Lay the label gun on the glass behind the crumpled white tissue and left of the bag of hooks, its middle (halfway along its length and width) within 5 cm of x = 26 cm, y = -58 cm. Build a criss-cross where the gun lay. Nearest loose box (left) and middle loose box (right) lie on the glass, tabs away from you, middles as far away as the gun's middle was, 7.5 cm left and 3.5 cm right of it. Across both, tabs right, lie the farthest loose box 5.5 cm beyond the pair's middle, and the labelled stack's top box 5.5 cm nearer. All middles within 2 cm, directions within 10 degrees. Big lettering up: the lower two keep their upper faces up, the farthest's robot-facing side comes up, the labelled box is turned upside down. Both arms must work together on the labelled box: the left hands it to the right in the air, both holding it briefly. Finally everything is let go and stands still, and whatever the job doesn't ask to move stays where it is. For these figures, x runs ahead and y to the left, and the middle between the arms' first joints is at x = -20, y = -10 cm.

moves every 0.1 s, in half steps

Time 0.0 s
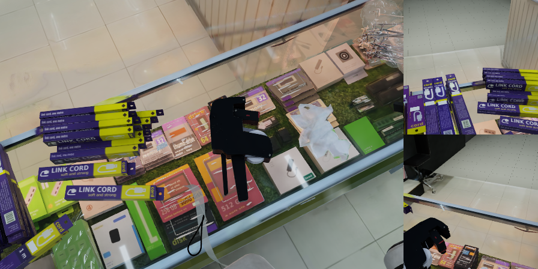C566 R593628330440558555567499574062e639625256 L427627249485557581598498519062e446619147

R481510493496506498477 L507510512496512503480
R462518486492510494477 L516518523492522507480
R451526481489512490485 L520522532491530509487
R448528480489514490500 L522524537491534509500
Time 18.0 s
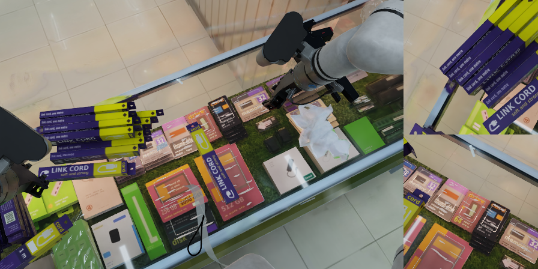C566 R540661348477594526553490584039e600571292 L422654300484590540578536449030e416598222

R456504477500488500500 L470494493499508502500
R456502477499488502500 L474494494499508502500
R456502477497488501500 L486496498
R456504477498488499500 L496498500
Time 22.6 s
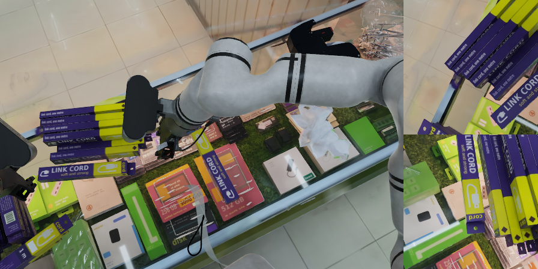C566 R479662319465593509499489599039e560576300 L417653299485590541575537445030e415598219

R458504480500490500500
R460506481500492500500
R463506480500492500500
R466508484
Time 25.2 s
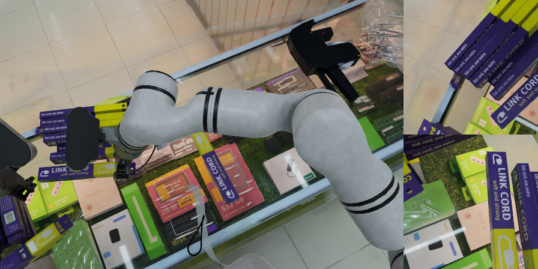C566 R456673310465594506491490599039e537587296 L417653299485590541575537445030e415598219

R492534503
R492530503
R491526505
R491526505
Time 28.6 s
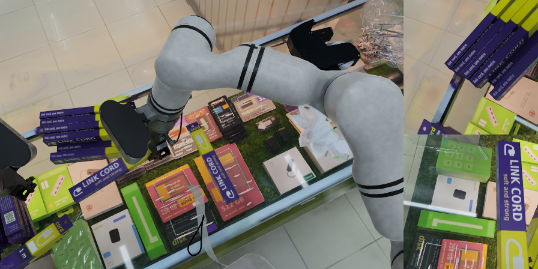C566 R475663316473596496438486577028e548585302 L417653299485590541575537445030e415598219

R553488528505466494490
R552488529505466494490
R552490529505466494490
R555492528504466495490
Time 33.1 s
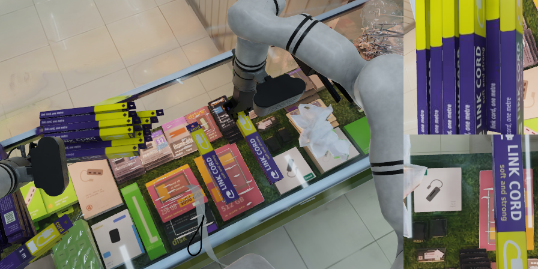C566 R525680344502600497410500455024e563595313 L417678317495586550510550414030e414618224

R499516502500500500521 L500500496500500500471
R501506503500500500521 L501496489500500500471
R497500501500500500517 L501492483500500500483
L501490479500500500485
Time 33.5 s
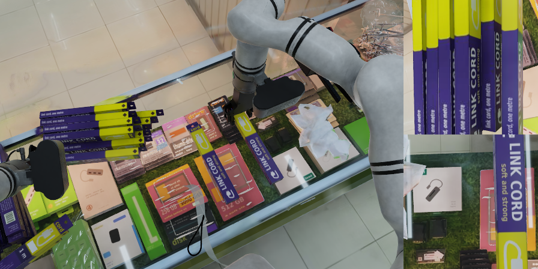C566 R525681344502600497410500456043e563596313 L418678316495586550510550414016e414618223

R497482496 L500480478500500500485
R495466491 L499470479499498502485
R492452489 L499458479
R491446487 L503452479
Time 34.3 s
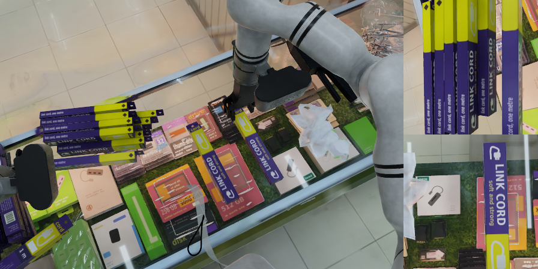C566 R524669341502600497410501456043e562590310 L418667309494587550510550414015e413611219

R496498500
R496498500
R496498500
R496498498
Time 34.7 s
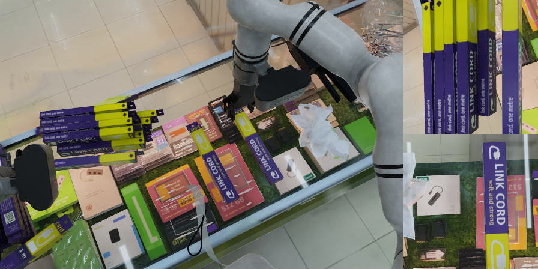C566 R524669341502600497410501456043e562590310 L418667308494587550510550414015e413611219

R496498498
R496498498
R496498500
R496498500
R496498500
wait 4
R490494493497502505509 L516494494494492493490
R483488490495504511509 L532490489489482486490
R480484486492506516506 L545484490486476482490
R478482485490508517500 L550486488484474482490
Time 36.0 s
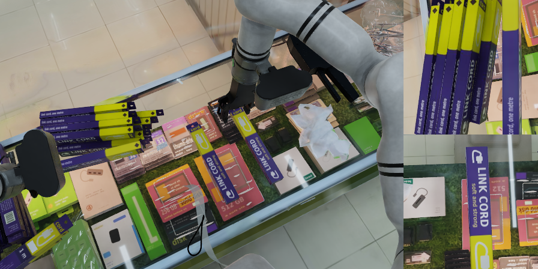C566 R520666338493600493410491458051e564589310 L424665306496591542528541413014e415608224

R476482486490510517500 L552484489484474483490
R474482485490510517500 L553486487484474483490
R475480484491508520500 L554486488484474482490
R476480484491508520500 L554488488483476481490
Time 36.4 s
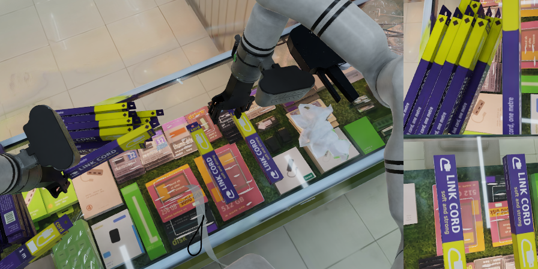C566 R515663335482597487409478464052e568589311 L433662303500595532548528417014e418604231

R477480487491510518500 L553490490483474481490
R476482486490510517500 L554490488483474481490
R475482484489508519500 L554490488483474481490
R476482484490510517500 L554490488484474482490
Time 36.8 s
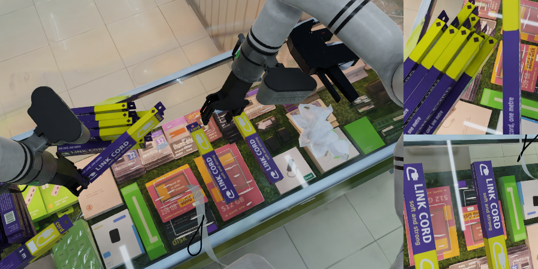C566 R509658331466592480412462473052e574590312 L445659300510598520570507429014e423602239

R476480484491510518500 L554492488484474482490
R476480486491508518500 L554492488483474481490
R479482488490508517500 L556494489483474481490
R479484488490508515500 L556494489483474481490
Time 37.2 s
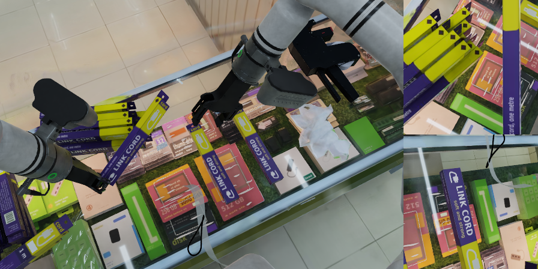C566 R504654328454586476416449481052e580590312 L456658297521597511583489445014e427601243

R481486489493508514500 L554494488483474481490
R481486489493508514500 L556494489483474481490e511492510
R485486490491506514500 L558494490483474481490e506492505
R485486490492506512500 L554492494484472482490
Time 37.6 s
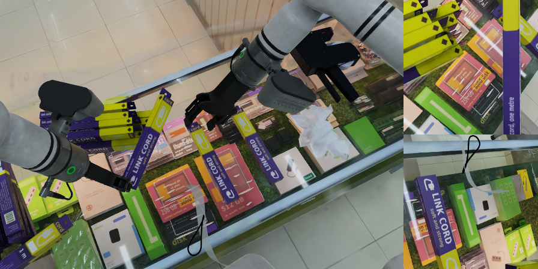C566 R500651325445579474421440488052e584591312 L467656294532594504589471465014e429600245

R485488490495506511500 L552494494486474482490
R486488491495506511500 L550498493486476482490
R495494497497504507500 L531500495492486489490
R495496497497504505500 L526502497494488490490
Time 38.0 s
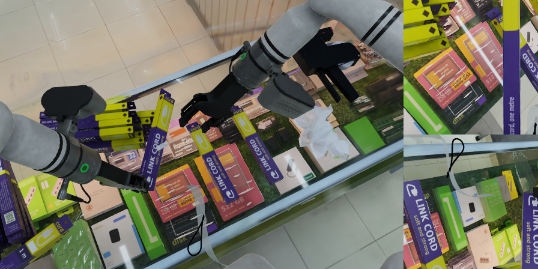C566 R497649323439575473424435492052e588592312 L475655293541591502590460482013e429602246

R491494496497504507500 L532500498492486489490
R493494497496502505500 L526502497494490490490
R495494497496502503500 L521500497494492493490
R494494495497502505500 L519500498494490493490
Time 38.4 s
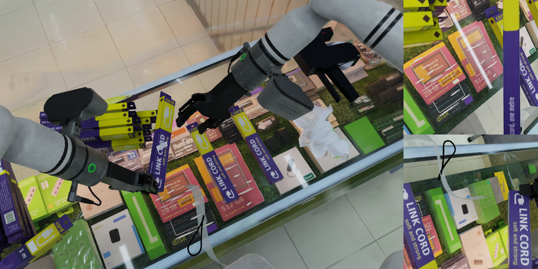C566 R495648322436572472427432495052e589593312 L480655292546589501588454492013e428603245

R494494495497502505500 L521500499496492494490
R496498498 L516502499496494494490
R495496497498502504500 L514500498496496494490
R495496497 L513500500495494496490
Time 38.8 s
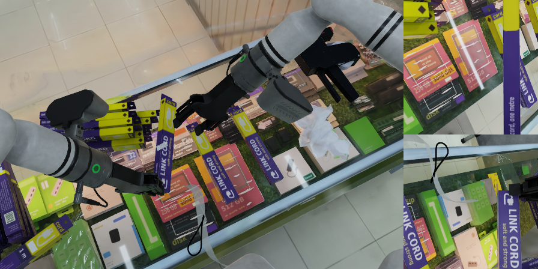C566 R494647321434570472428430496052e590593312 L483655292550587501587450498013e427605245

R496496498498504504500 L516500499497494496490
R496496498 L516502499497496496490
L509502500
hold
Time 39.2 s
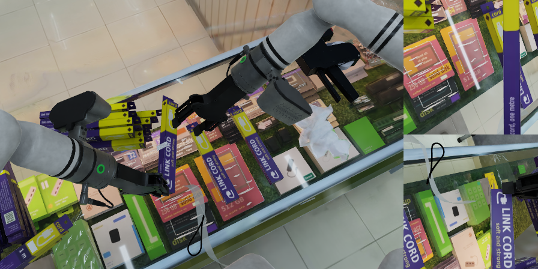C566 R494647321433569472429430497052e591593311 L485655291551586501586449501013e427605245

hold
hold
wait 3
R486514496497502507500
R474528490497504512500
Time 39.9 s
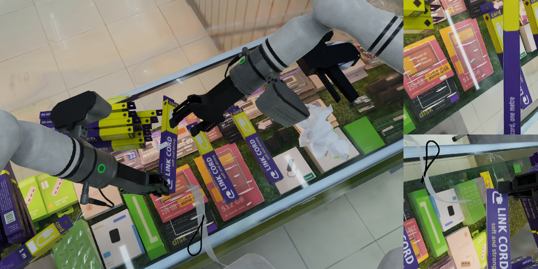C566 R492648321430566473432427499052e592594312 L485655291551586501586449501013e427605245

R475536488497504512500
R478528490497502512500
R486522493497502507500
R488518492
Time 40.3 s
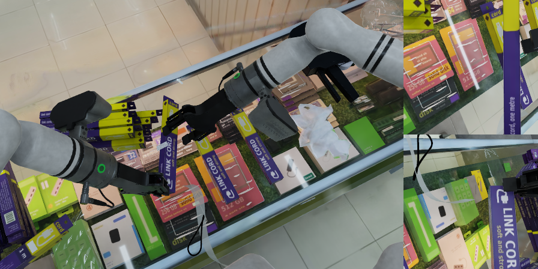C566 R488653319425561473436423502052e594599313 L485655291551586501586449501013e427605245

R486512493
R487512494
R489512495
R491510496
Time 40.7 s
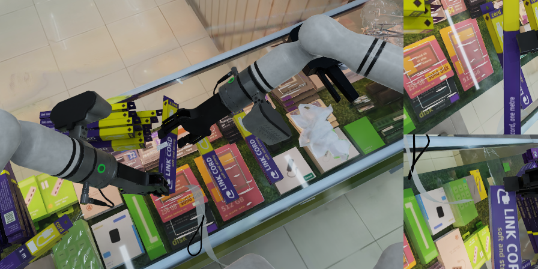C566 R485655318425560473437423502052e593600313 L485655291551586501586449501012e427605245

R491510496
R489510495
R490510493
R495506496500500500460
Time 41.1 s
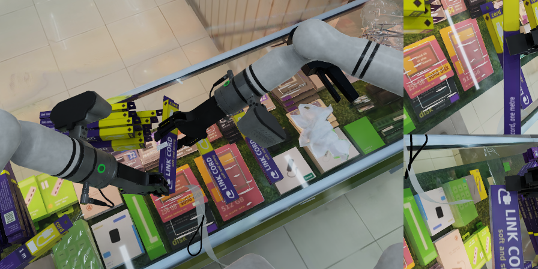C566 R484656318425560473437422502046e592601314 L485655291551586501586449501012e427605245

R499504497500500500460
R500504500500500500461
R498500499499498502474
R498498499499498502474
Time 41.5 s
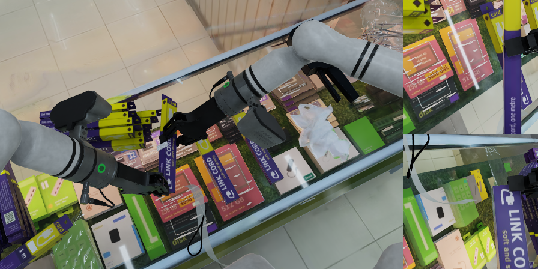C566 R484657318425560473437422502026e592601314 L485655291552586501586448501012e427605245

R498498499500500500475
hold
hold
hold
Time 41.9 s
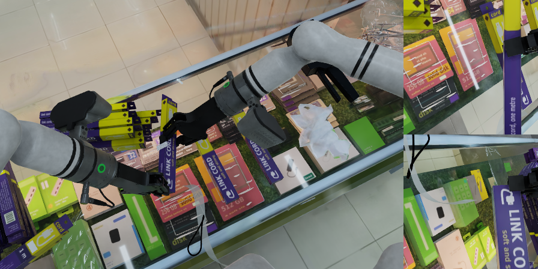C566 R484657318425560473437423502026e592601314 L485655291552586501586448501012e427605245

hold
L498500499500500500521
L498500499500500500521
L500500500500500500517
hold
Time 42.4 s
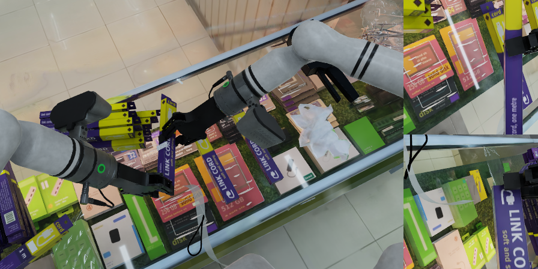C566 R483657317425560473437422502026e592601314 L485655291551586501586449502031e427605245

hold
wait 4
L492488483
L483476465
R511506505494508493490 L463480462507508503510
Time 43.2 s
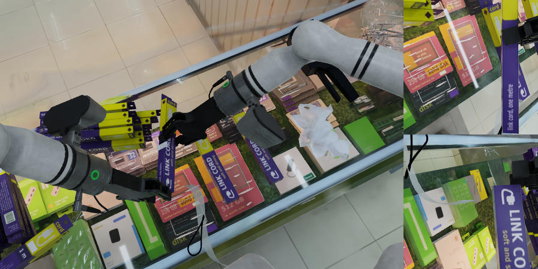C566 R484657318425561473436423503026e592600314 L483653287551586501586449500033e425604242

R519510511491518487490 L446490465512514508510
R525510518491524482490 L436500472513518510507
R528510520490526480490 L433506477515522511500
R528510520491526478490 L432510481515522511500
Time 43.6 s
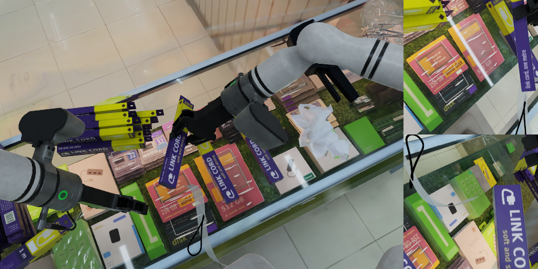C566 R489660320429568479429432519026e593596312 L473653283547588502587454484042e421603236

R528508520490526480490 L432510481514520513500
R526508519492526480490 L432510481514520513500
R528510520490526480490 L432510481516522512500
R527508517490526480490 L432510481515522511500
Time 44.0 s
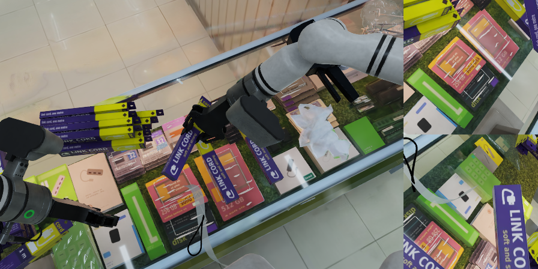C566 R496663324439578486425449542026e592588309 L457655279539592506586467461042e418603229

R529508518490526480490 L432510481515520511500e486486456
R527508517490526480490 L433508483515520511500e486484451
R526508519490526480490 L431508483515520514500
R526508519490524480490 L433508483515518511500
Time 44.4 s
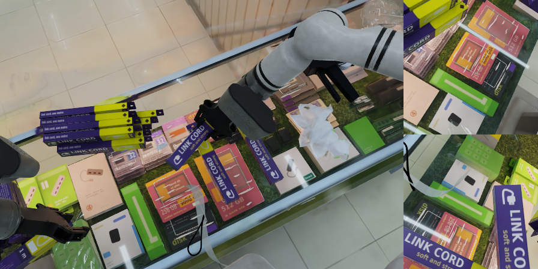C566 R502666328449586490429465561026e589584308 L444657276532594511580479443042e415602221

R527510517490524480490 L437508483513518510500
R527512517488526479490 L443508484513516510500
R525510516488526479490 L450506485512514508500
R514506509494514488490 L469504490506508505500
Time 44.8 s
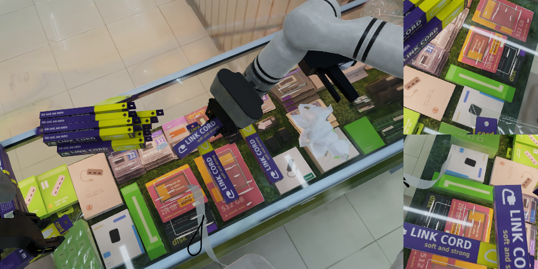C566 R508668331460591491437480575026e583583308 L434659273528595515573489432042e413602214

R512506508494512488490 L472504493505504504500
R521510512490520484490 L471502495506510505500e500488478
R514508509493514488490 L475502492505506504500e500486478
R511506505494512488490 L480500495505504503500
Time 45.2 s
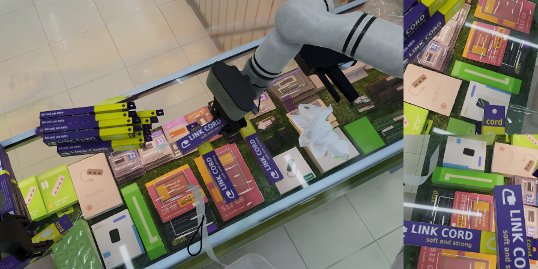C566 R511670333468594490445490583026e579583308 L429659272526595517569494428042e413601211

R512506508494514488490 L480502495505504503500
R512506508495512491490 L482502496504504502500
R508504506496508494490 L486500496503504504500
R508502506496508494490 L488500497
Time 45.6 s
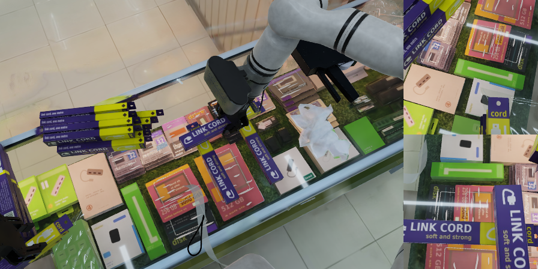C566 R514671334473596489450495587026e577584309 L426660271525595518567497426042e413602209

R506504505496508494490 L486500496504504502500
R507504503496508494490 L486500498504504502500
R507504503496508494490 L486500498504502502500
R503502504 L492500498
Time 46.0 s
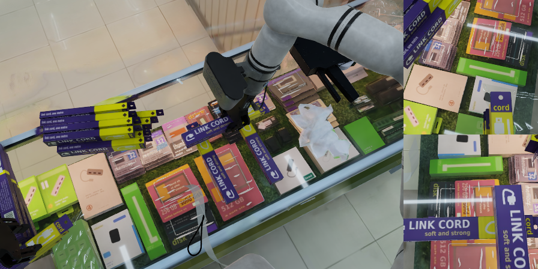C566 R515671335476596488455500589026e574584309 L424660271524595520564499424042e413602208

hold
hold
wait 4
R500510500 L505514504500502500500
R500522500 L508532506499504502500
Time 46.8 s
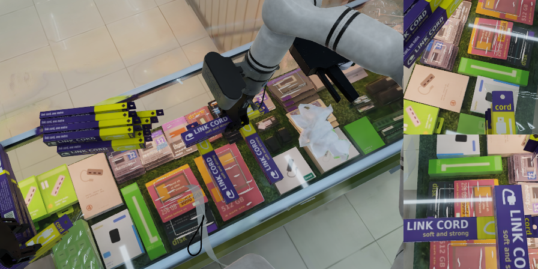C566 R515673335476596488456500590026e574585309 L424662271524595520564500423042e412603207

R501530498 L510540507
R503528499 L511540505498504499500
R503524499 L509536504
R502524501 L509534504
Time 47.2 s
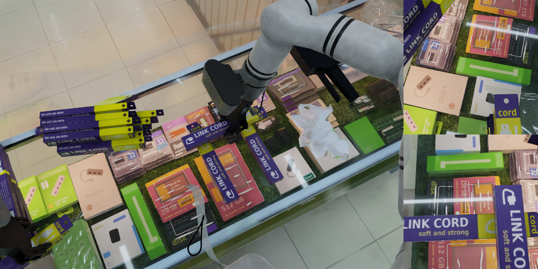C566 R515677335476596488456500590026e574586310 L425669272524595520562501422042e412606207

R500514500 L507530503
R501506498 L507528503
R500502500500498500521 L504518500498500499460
R500502500500498500521 L503508499498500499460
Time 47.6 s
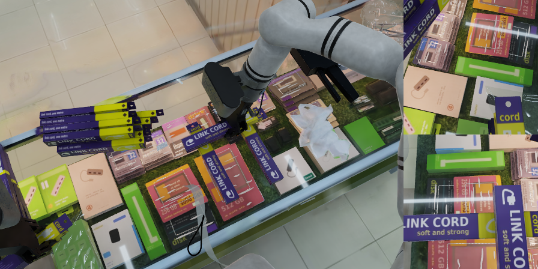C566 R515679335477597488456500590028e574587310 L426672273524595519562500422029e411608207

R500500500500500500517 L501504498500500500472
L501502498500500500477
L500502500500500500477
L500502500500500500477
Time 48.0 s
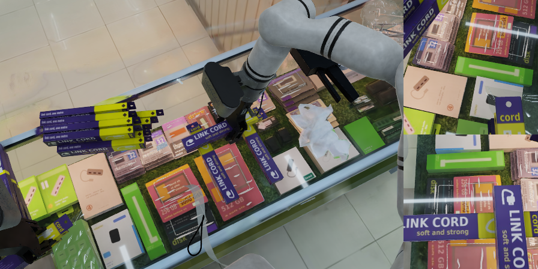C566 R515679335477597488456500590045e574587310 L426673273524595520562500422024e411608207

hold
R504484497 L500484500
R504468495 L500468500
R503454493 L499452502
R502448492 L499446502
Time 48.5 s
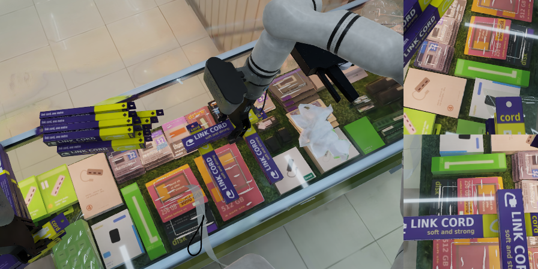C566 R516672334477597488455501590045e575584309 L427666273524595519562500421024e412606208

R501454494 L499454502
R500462496 L499464502
R501480498 L500480500
R497492501 L500492500
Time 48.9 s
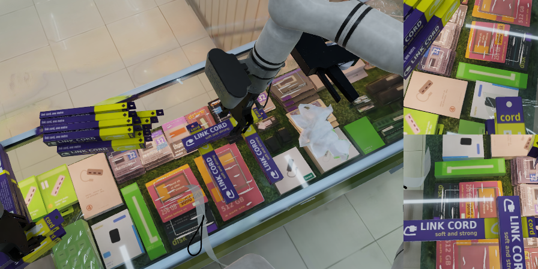C566 R517667333477597488455500590045e576582307 L427660273524595520562501421024e413602210

hold
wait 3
R494494495506492512500 L521492508494492488490
R489488490510486520500 L543484516491488478490
R492484489514484527500 L559480526488486470490
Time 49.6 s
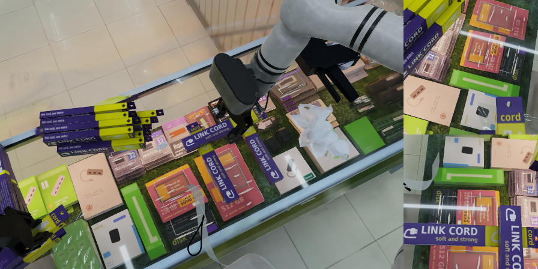C566 R515665332470595490451494587045e580580306 L430659274530594518566493425024e413602213

R490482489515482529500 L564478528487484467490
R490482489514482531500 L566478529488484465490
R492482489514482531500 L566480529488486465490
R494484488514484531500 L562482527487484467490
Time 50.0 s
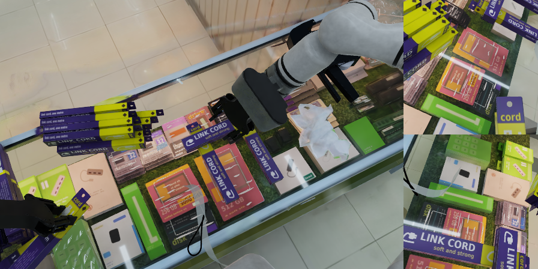C566 R511661328449586494441470574045e596580302 L444653281552584515571467437024e415605223

R493484488514484531500 L563482530487484467490
R495484487514484531500 L560484528487484467490
R495484487512484530500 L559484530488484465490
R498486486511484528500 L557484534488484465490e508516521
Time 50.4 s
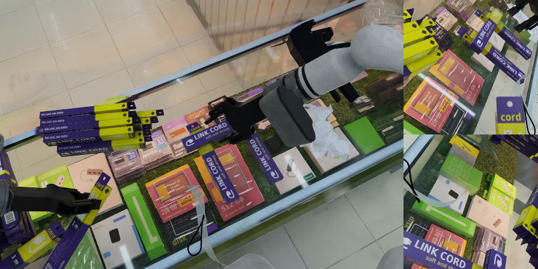C566 R509657325433574494439450562045e605582299 L455650286567573515568448449024e416608229

R496486485511484528500 L556484536488484465490e507518519
R497486483512484530507 L552484536487484467490
R499486484510484529507 L553486534487484467490
R501488483509486528505 L552488536488482465490
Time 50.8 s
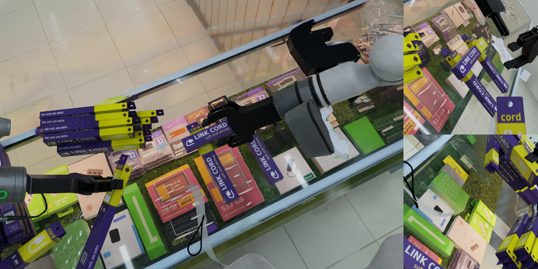C566 R506652321418556490446429544051e613588297 L467645294582554519557426464024e417614232

R497486479510484529500 L552488536488484465490
R498488477509482528500 L550490535487484467490
R499486475509482528500 L549488537488484465490
R497484479510482529500 L547490536488484465490
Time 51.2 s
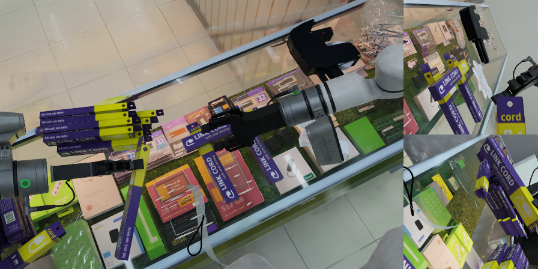C566 R506649316410541483455416531051e618596298 L475642301589537525543413477024e417621231

R498484477510480531500 L546492538486482465490
R498482477511480532500 L545492537487484467490
R498482477510482529500 L539492534489486468490
R498488486505490518500 L526494519493492481490
